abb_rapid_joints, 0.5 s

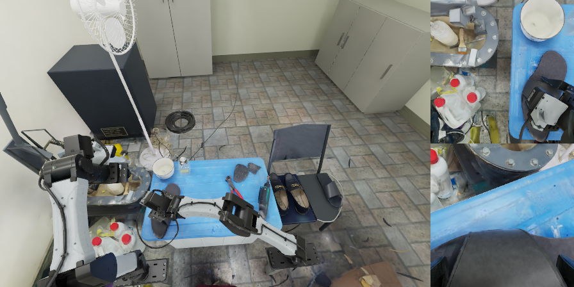R joints 69 145 117 -23 16 -2, 266 266 229, 47 48 -74, 85 -48 23, 82. L joints 13 77 98 -84 5 11, 272 359 508, 47 2 -88, 2 -100 -1, 97. Camera -110 9 1090, 65 -4 -76, -9 -100 -2
T_ROB_R: MoveAbsJ [69.3,144.9,117.5,-22.8,16.1,-2.0], vmax, fine, tool0;
T_ROB_R: g_MoveTo 81.9;
T_ROB_L: MoveAbsJ [13.3,76.6,98.4,-84.3,5.3,11.5], vmax, fine, tool0;
T_ROB_L: g_MoveTo 97.0;

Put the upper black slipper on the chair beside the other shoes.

T_ROB_R: MoveAbsJ [68.6,138.2,116.7,-31.1,17.0,1.2], vmax, fine, tool0;
T_ROB_R: g_MoveTo 74.7;
T_ROB_L: g_MoveTo 98.1;
